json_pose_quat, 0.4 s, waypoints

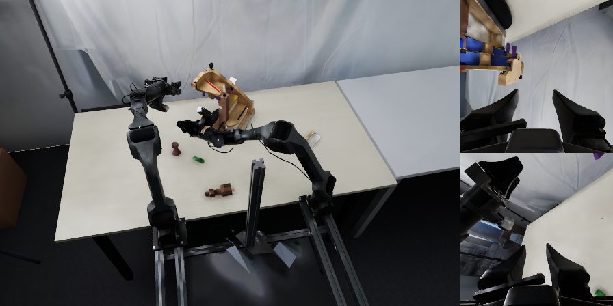R 391 185 176, 73 63 -28, 23 -60 -76, 37. L 561 207 268, 76 -57 -32, 59 81 -3, 60. Camera -560 166 1146, 62 -12 -78, -18 -98 0
{"right": {"position": [0.391, 0.185, 0.176], "rotation": [0.437, -0.795, 0.082, -0.412], "gripper": 0.037}, "left": {"position": [0.561, 0.207, 0.268], "rotation": [0.553, 0.244, 0.773, -0.191], "gripper": 0.060}}

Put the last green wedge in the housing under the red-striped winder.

{"right": {"position": [0.358, 0.197, 0.133], "rotation": [0.339, -0.863, -0.118, -0.356]}, "left": {"position": [0.561, 0.207, 0.269]}}
